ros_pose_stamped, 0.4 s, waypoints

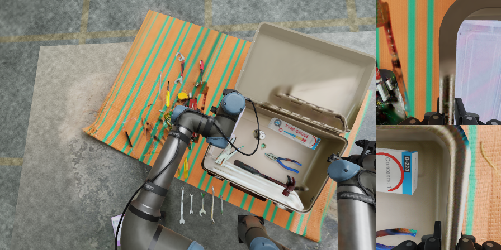R 398 -633 158, 0 1 -100, -38 -93 -1, 16. L 623 -113 164, 8 -3 -100, -38 -93 0, 16. Camera 461 -1 981, 13 8 -99, 1 -100 -8
right_pose: {position: {x: 0.3977, y: -0.6329, z: 0.1581}, orientation: {x: -0.981, y: 0.193, z: -0.001, w: 0.006}}
right_gripper: {position: 0.0156}
left_pose: {position: {x: 0.6229, y: -0.1131, z: 0.1637}, orientation: {x: 0.980, y: -0.193, z: 0.042, w: 0.007}}
left_gripper: {position: 0.0156}

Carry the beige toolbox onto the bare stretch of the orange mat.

right_pose: {position: {x: 0.3970, y: -0.6375, z: 0.1529}, orientation: {x: -0.981, y: 0.194, z: -0.003, w: 0.003}}
right_gripper: {position: 0.0000}
left_pose: {position: {x: 0.6231, y: -0.1127, z: 0.1550}, orientation: {x: 0.980, y: -0.193, z: 0.040, w: 0.005}}
left_gripper: {position: 0.0000}
